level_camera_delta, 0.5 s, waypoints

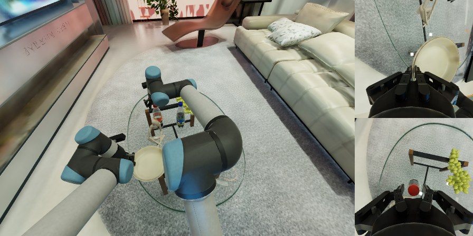R -163 636 687, -12 97 23, 88 0 48, 56. L -255 694 320, 33 94 3, 94 -33 6, 8. Camera 850, -2 74 67, 100 3 0

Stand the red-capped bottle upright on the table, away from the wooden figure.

R500495500500500500444 L500500500500500500492
